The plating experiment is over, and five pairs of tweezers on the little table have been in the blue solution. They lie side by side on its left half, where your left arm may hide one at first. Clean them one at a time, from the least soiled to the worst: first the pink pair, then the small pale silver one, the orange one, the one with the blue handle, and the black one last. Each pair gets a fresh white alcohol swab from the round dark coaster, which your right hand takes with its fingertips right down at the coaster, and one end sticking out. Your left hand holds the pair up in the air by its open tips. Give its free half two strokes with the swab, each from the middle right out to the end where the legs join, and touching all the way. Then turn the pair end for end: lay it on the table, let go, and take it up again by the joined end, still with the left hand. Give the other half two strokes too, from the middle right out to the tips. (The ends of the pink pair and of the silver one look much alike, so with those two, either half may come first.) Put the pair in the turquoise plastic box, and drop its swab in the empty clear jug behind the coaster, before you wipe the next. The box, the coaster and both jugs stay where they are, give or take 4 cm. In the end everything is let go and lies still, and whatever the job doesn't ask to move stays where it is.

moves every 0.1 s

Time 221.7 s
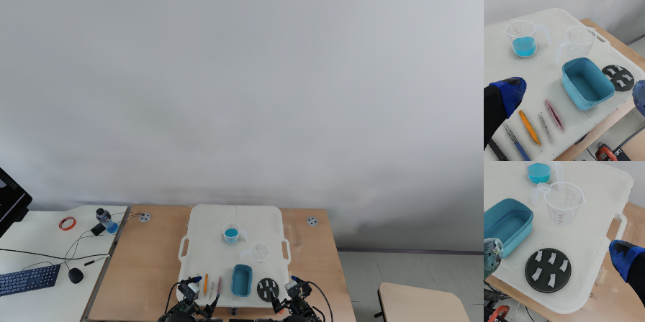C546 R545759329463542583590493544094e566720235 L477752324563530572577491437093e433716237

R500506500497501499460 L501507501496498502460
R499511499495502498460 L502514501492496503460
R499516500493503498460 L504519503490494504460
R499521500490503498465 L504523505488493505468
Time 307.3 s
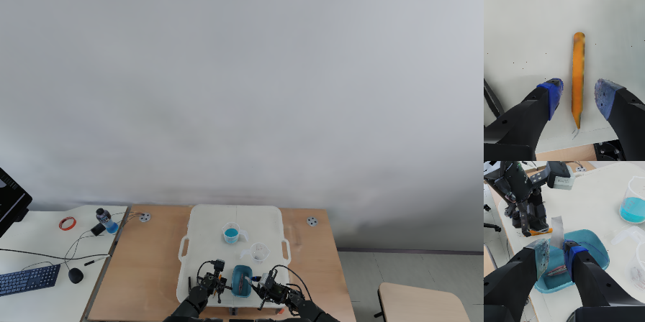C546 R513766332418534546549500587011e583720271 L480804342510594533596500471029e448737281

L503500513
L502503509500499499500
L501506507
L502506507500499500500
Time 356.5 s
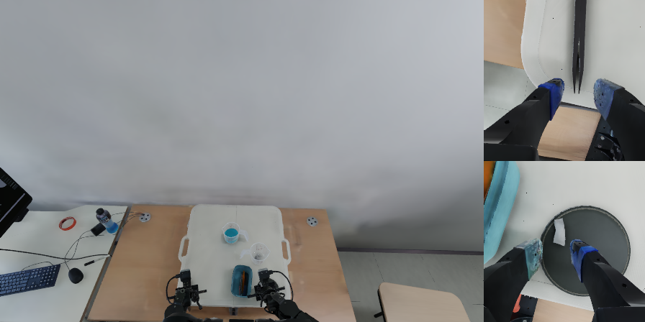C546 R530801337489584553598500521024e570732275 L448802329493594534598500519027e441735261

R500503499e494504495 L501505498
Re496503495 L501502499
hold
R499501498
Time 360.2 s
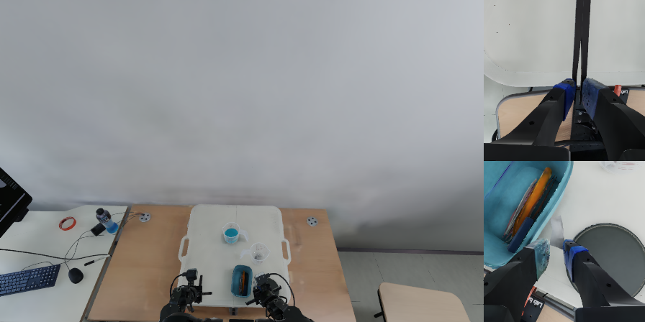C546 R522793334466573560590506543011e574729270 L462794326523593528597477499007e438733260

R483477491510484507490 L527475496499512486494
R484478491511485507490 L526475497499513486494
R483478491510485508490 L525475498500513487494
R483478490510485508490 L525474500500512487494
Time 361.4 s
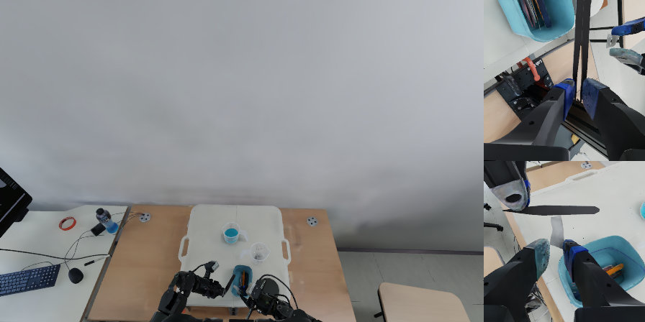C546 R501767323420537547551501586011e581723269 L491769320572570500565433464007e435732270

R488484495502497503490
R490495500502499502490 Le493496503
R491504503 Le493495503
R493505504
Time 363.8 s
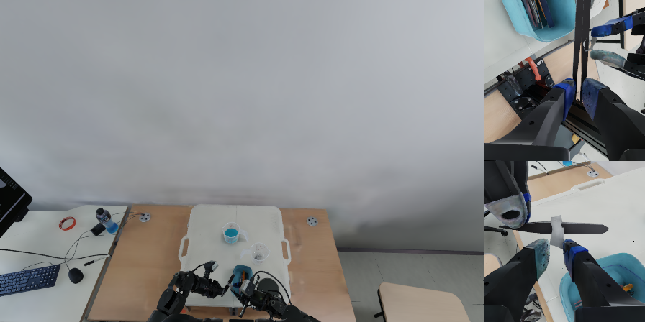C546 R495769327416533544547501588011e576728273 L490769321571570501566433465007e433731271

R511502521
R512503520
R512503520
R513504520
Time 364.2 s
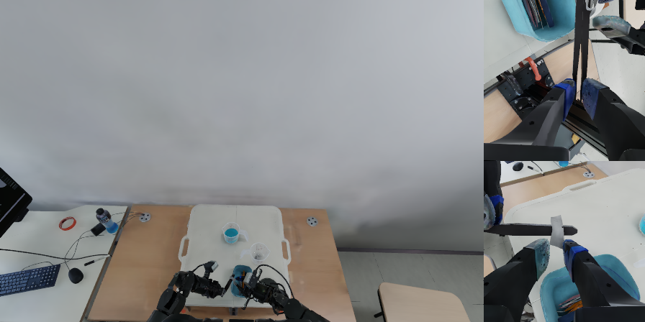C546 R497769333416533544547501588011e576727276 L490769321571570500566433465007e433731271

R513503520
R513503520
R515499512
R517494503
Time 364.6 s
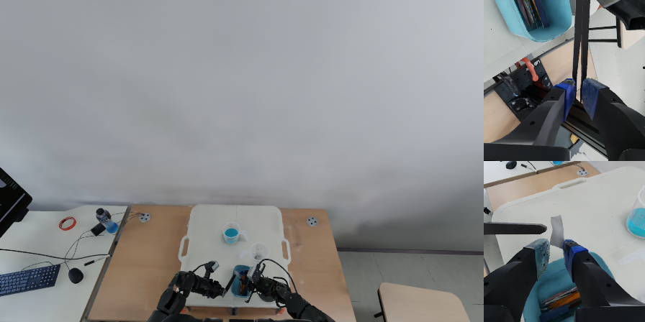C546 R502768339417533545548500588011e576727278 L491768320573569500564432464007e433731271

R506493485 L497503502
R495496471 L496503502
R491500471 L497502502
R489501472 L498502502
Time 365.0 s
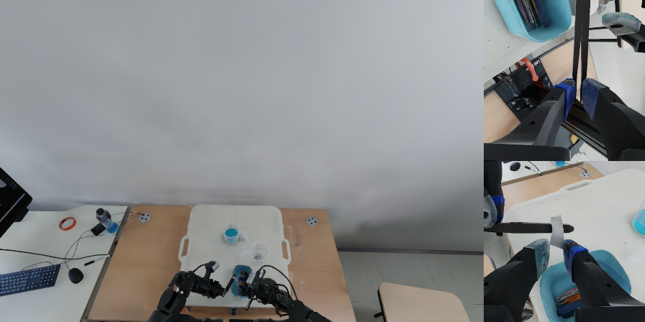C546 R500766331418533546549499587011e578725274 L491768320573569500564432464007e433731271

R487501471 L498501501
R490501476
R492504486
R493505493e493506493
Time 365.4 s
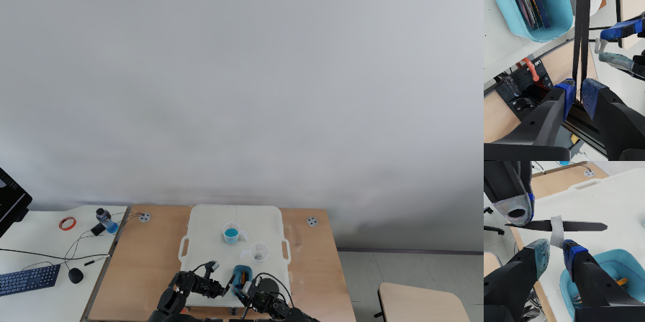C546 R496767324418533546548499587011e578726271 L491769320572569500564432464007e433731271

R492507497e491508495
R493510502
R500506509
R506503513
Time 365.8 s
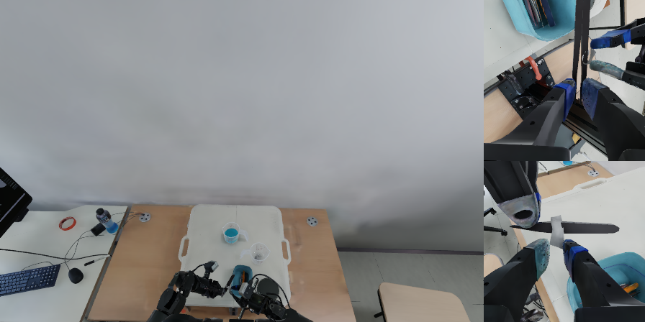C546 R493769324417533545547501588011e575728271 L490769321571570500566434465007e433731271

R510502518 L502498500
R512502521 L502499500
R512502520
R512502519
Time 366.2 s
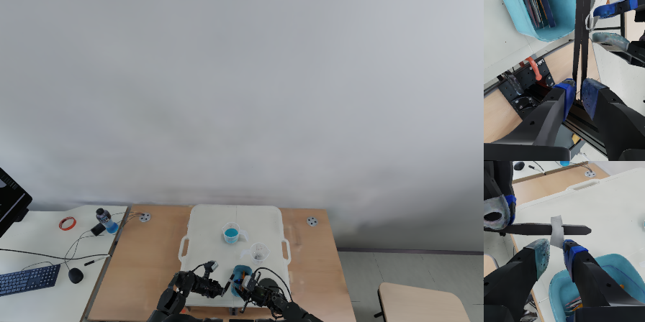C546 R496769330417533544547501588011e575728274 L490770321571570501566433465007e433731271

R512503519 L501498499
R512503519 L501499500
R512503519
R512503519
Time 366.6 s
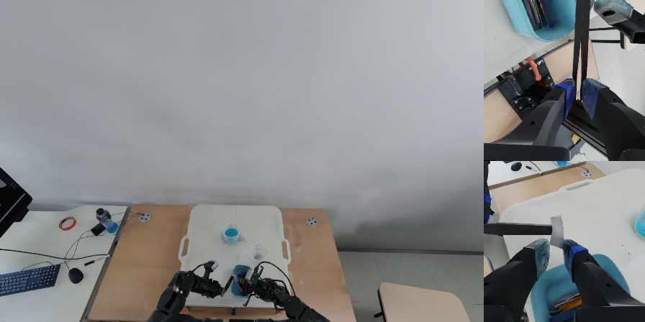C546 R499769336416533544547501588011e575728276 L490769321571570500566433465007e433731271

R515499512
R518494504
R516492497 L496508503502499506494
R513492495 L492515506504497510494
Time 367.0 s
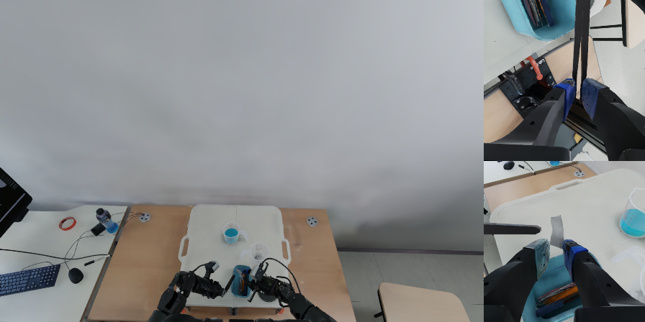C546 R504766338418533546549499587011e578725276 L490770321569572501567436463007e433731271

R515496489 L490521508505495513494
R519498486 L488526509505495516494e498499501
R520501484 L488528507505495516494e500500501
R520503485 L487528508506495517494
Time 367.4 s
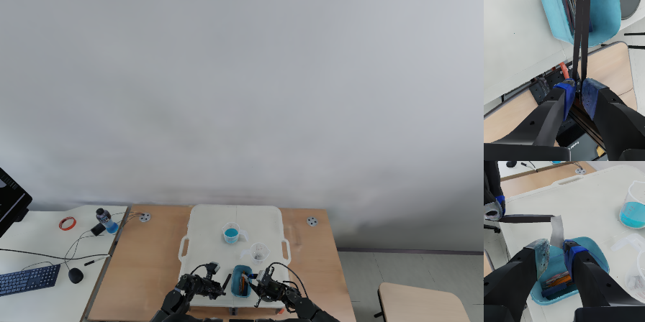C546 R511766333418534546549500587011e582721273 L486780325553584512581455462007e434732271

R512503490 L485529509506494517494
R506502496 L488529507506495516494
L487529508506494517494
L487528508505494516494
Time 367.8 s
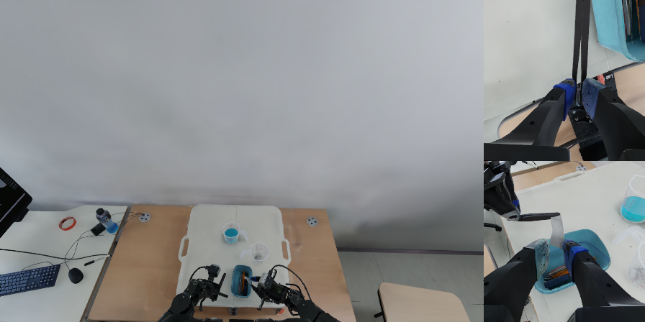C546 R512767332418534546549500587011e583720272 L481791328531592524591478466007e437734271

L488528508506495516494
L488527508506495516494
L492518503503497510494
L494515503501498505494
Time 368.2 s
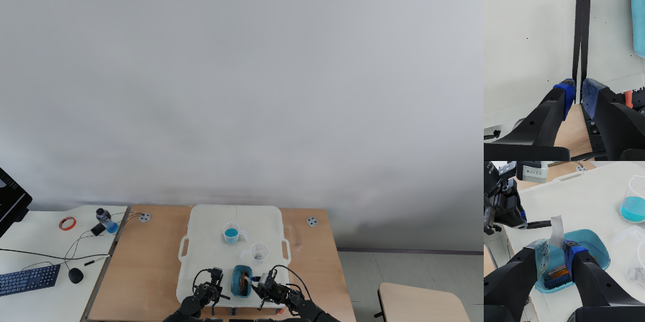C546 R513766332418534546549500587011e583720272 L479800330515594531595495469007e441736272

L494516504502498503494
L494516502501499503494
L494513501500499503494
L495510502
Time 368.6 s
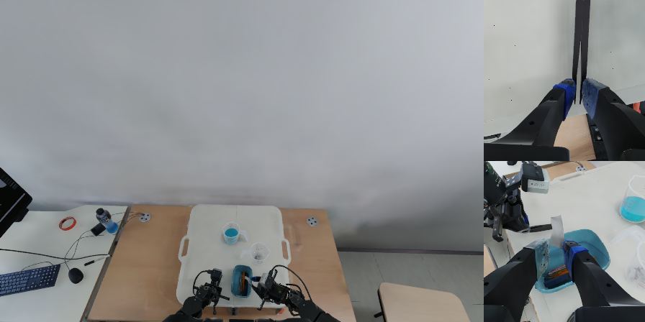C546 R513766332418534546549500587011e583719271 L478805331513594531596497471007e443737273

L496509503
L495509502
L495508502501500503494
L495508502501500503494
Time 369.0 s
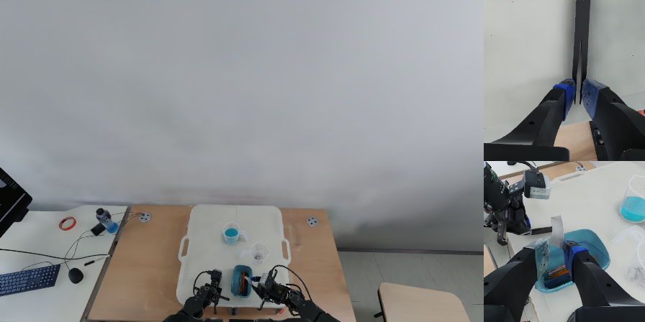C546 R513766332418534546549500587011e584719271 L477808331512594532596498471007e445737273

L496506502
L495503501
L496502500
L496501500
L496501500
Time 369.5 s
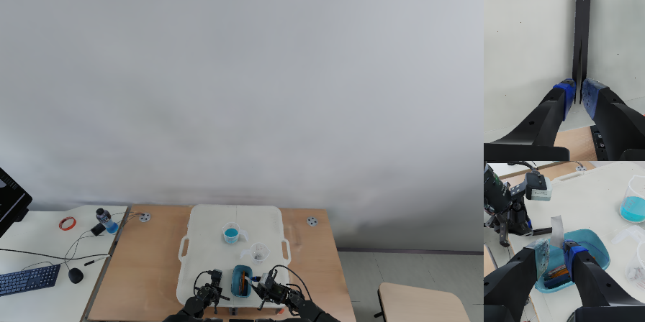C546 R513766332418534546549500587011e584719271 L477809332512594533596498471007e445737274

L496501500
L497501500
L498501500
L498501500
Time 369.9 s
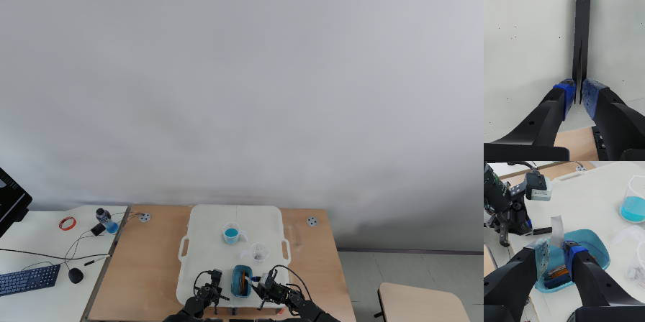C546 R513766332418534546549500587011e584719271 L477809332511594533596499470007e445737274

L498501499
hold
L499501499500499500523
L499500500500499500523
L500500501500500500516
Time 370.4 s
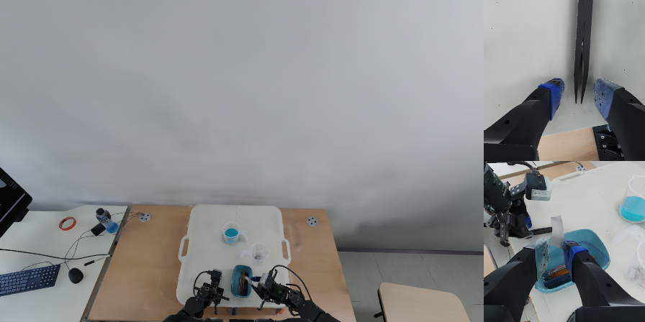C546 R513766332418534546549500587011e584719271 L477809332510594533596500471028e445737274

hold
hold
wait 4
L500493503
L501487506
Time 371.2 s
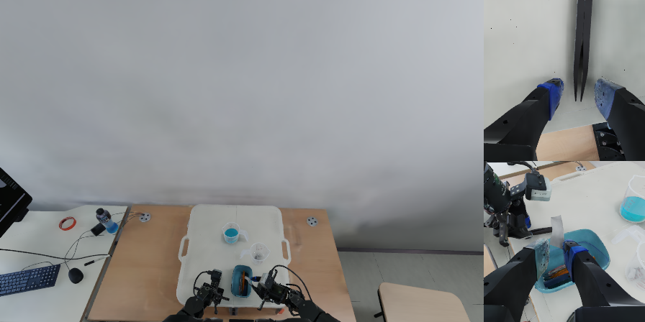C546 R513766332418534546549500587011e584719271 L477808332510594531596499471028e445737274

L506484518
L508485530
L510490533
L509497527
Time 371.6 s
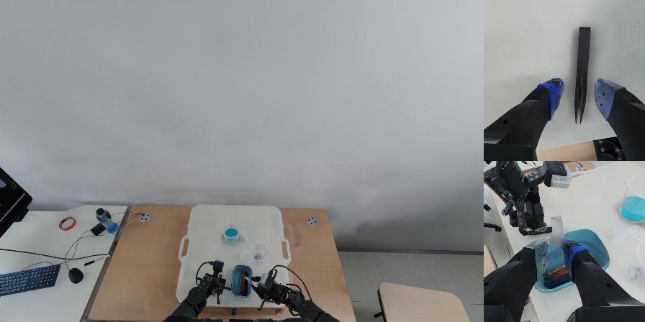C546 R513766332418534546549500587011e584719271 L478804340510594533596500471028e447737280

L507500520
L505499513
L504502510
L504505509
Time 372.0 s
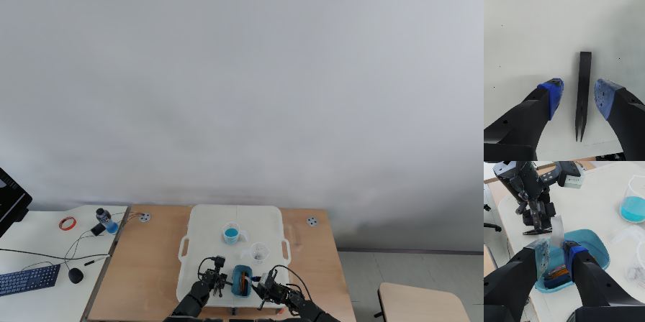C546 R513766332418534546549500587011e584719271 L480806346509594532596500472028e451737285

L504505508
L505504507
L504501505
L504502503
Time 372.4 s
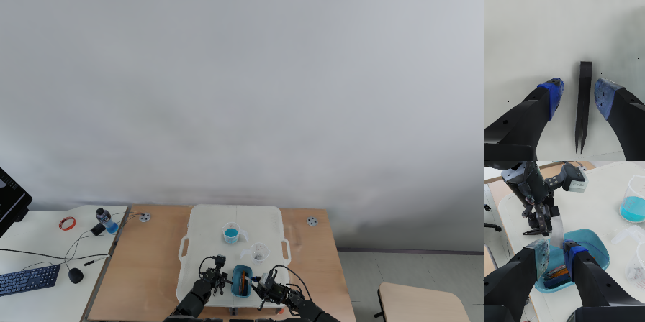C546 R513766332418534546549500587011e584719271 L480808348509594532596501472028e453737287

L503504502
L503506501
L503503501
L502501500
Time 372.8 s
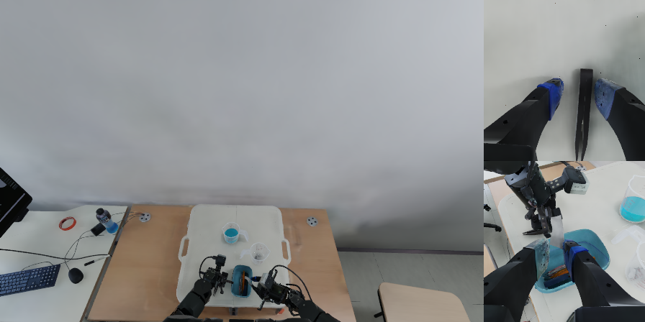C546 R513766332418534546549500587011e584719271 L480809349510594534596500472028e454737288

L502500500
L502500499
L502501498
L502500499
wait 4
L501500500500500500472
L501500500500500500472
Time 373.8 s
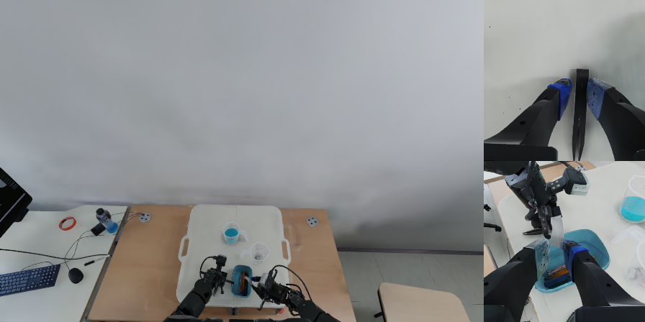C546 R513766332418534546549500587011e584719271 L481809349510594533596500471014e454737288

L499500500501500500486
L498500500501499500493
L499500499500499500494
L499501499500500500494
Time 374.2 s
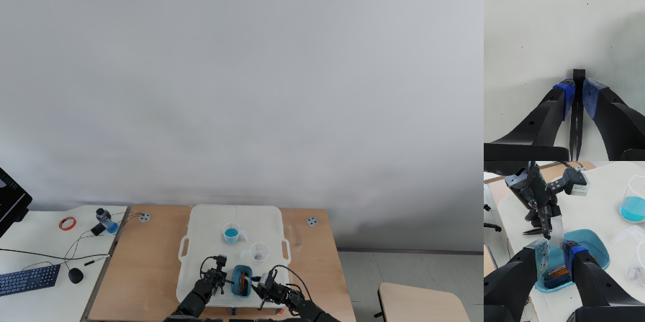C546 R513766332418534546549500587011e584719271 L482809349511594533596500471007e454737288

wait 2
L502489499499500498494
L504478500498501496494
L511469504498503491494
L517465505497504486494
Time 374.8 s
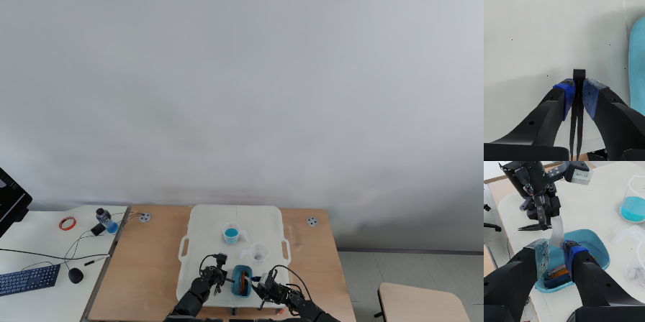C546 R513766332418534546549500587011e584719271 L485801346520594527594489469007e451737287

L514472505498503489494
L514472506497503488494
L518468505495505484494
L510475509499503490494
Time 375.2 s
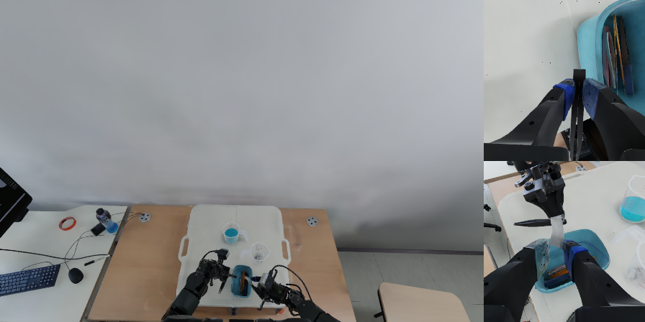C546 R513766332418534546549500587011e583720271 L492791346538591518589470465007e449736288

R492497501 L510476508499502490494
R484495503 L517471503495504485494
R486494502 L512476507499503490494
R484492504 L512475508499502490494
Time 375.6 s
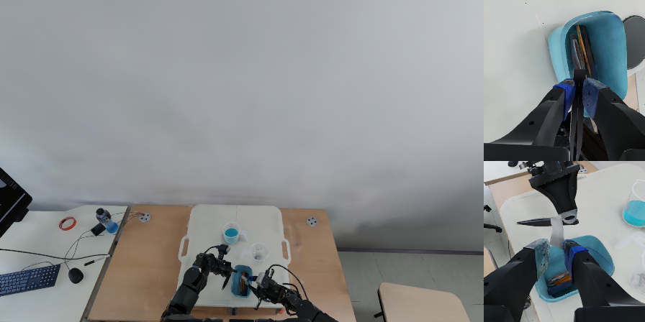C546 R509765332418535546549500587011e582721272 L497783346552585511581454464007e449735291

R482493505 L517472503496504486494
R484491504 L513476507498503489494
R489498503 L510480506498502491494
R493504504 L511481503497502491494
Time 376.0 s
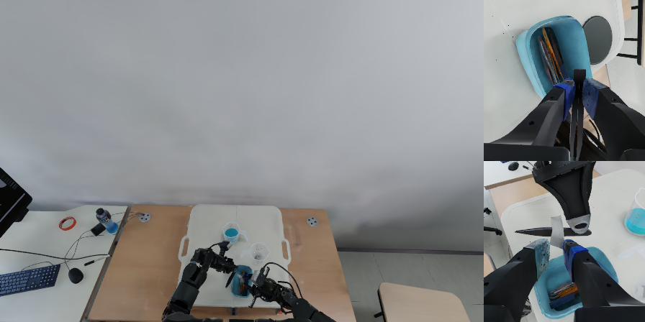C546 R504763333418534546549500587011e580723273 L502775345565576503572440464007e450734293

R494506504 L510481505499502491494e496494510
R496505503 L509484505499502493494e494493510
R497503502 L503490504500502497494
R496505503 L502494503
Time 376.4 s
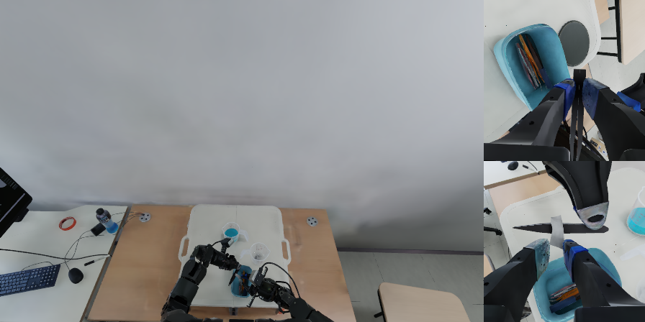C546 R503765334418534546549501587011e579725274 L505769346572570500565433464007e449732296

R496507504 L500497503
R495507503 L500498503
R496504503 L500498503
R496504502 L500498503
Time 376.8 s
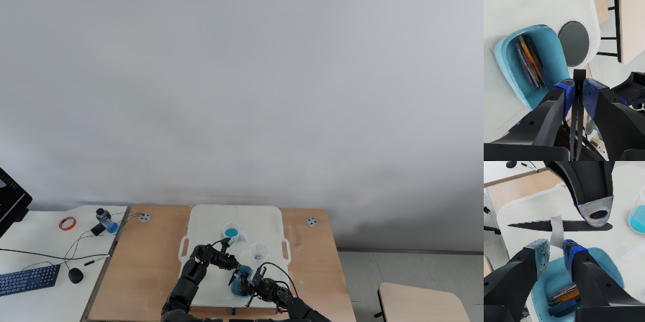C546 R501768335418534546549500587011e577726275 L505769346572570500565433464007e449732296

R496505503 L500498502e494496503
R496505502 Le494497503
R498503502
R499502501
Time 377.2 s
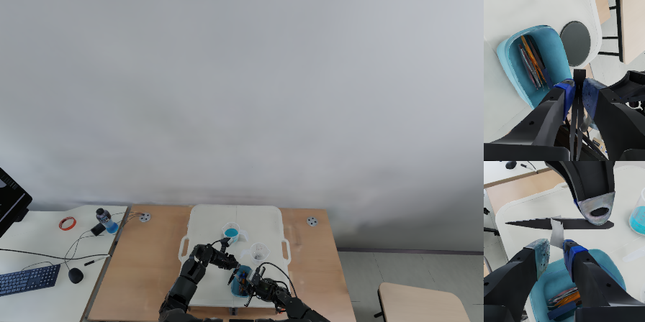C546 R501769335418534546549500587011e576727275 L505769347571570500565434463007e448732297

hold
hold
hold
hold
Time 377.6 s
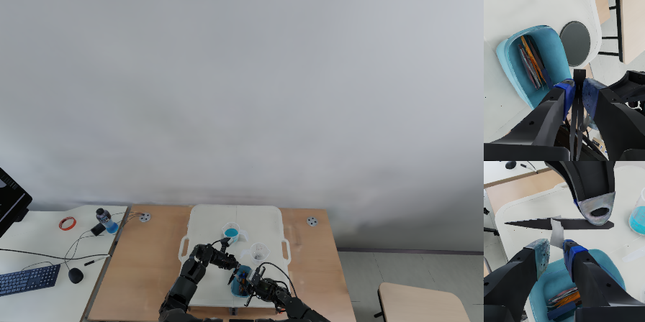C546 R500769335418534546549500587011e576727275 L505769347571570500565434463007e448731297

hold
hold
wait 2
R497501494
R493502487
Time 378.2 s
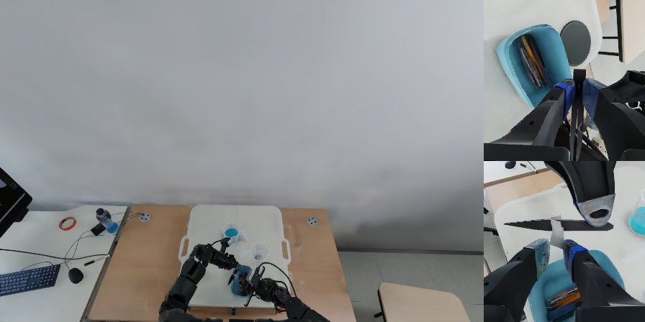C546 R500769335418533547550499587011e576727275 L505769346571570500565434464007e447731297

R491501483
R490502479
R490503478
R490504478
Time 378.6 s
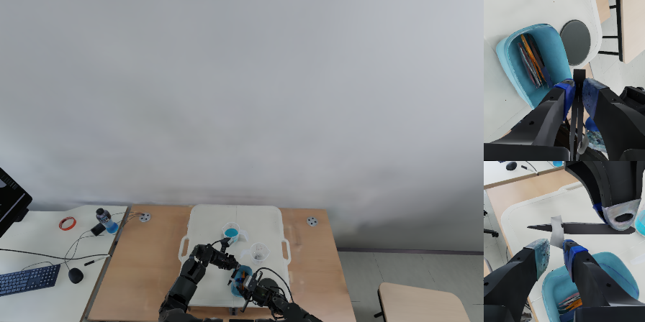C546 R497768330419532548550498586011e575728272 L505769346571570499565434464007e447731297

R490504478
R490504477
R490504477
R490504476497498499490
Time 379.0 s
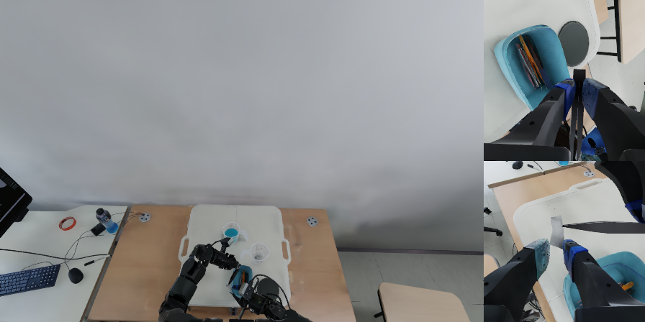C546 R493770323418534547549499587011e575728270 L505769346572569499565433464007e447731297

R498496482
R505487489 L497502500
R514491507 L498502500
R519495523
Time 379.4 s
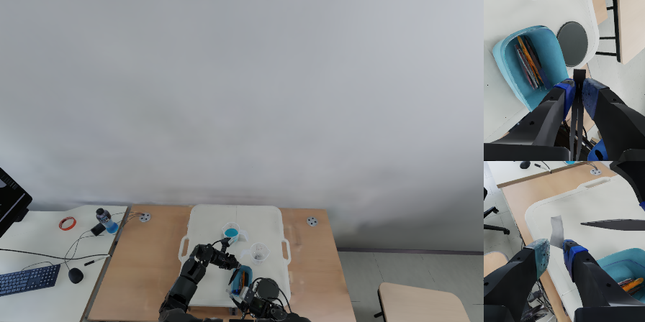C546 R494767320417534544548502588011e577726268 L505769346572569499564433464007e448731297

R517496524
R517498527
R516500530
R514500525
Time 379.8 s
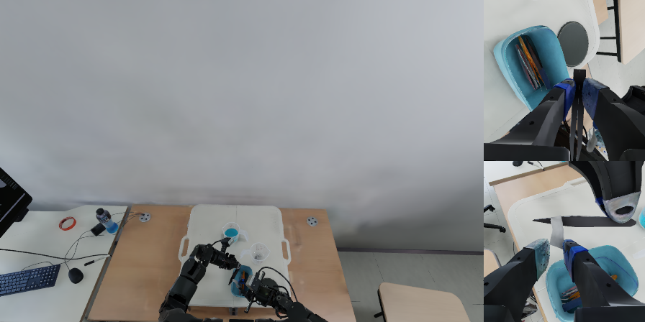C546 R501767331418535545548501588011e578726273 L505769346572569499565433464007e448731297

R506501516
R500503511e493506502
R496505509
R494505507
